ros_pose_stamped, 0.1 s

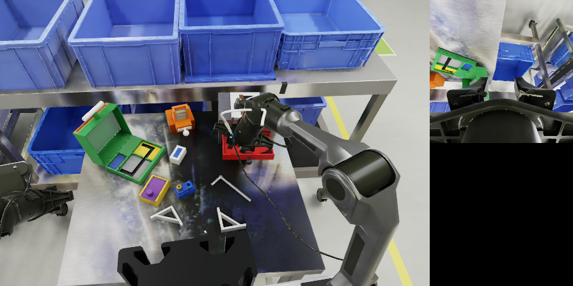R 404 -145 108, 31 15 -94, 31 92 25, 23. L 268 332 162, 64 8 -76, -12 99 1, 43. Camera -116 -6 739, 65 -9 -76, -14 -99 0
right_pose: {position: {x: 0.4039, y: -0.1449, z: 0.1083}, orientation: {x: 0.177, y: 0.968, z: 0.102, w: 0.142}}
right_gripper: {position: 0.0226}
left_pose: {position: {x: 0.2676, y: 0.3323, z: 0.1618}, orientation: {x: -0.054, y: 0.937, z: 0.025, w: 0.345}}
left_gripper: {position: 0.0435}

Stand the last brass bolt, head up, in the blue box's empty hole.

right_pose: {position: {x: 0.4371, y: -0.1816, z: 0.1191}, orientation: {x: 0.050, y: 0.968, z: 0.018, w: 0.244}}
right_gripper: {position: 0.0217}
left_gripper: {position: 0.0444}
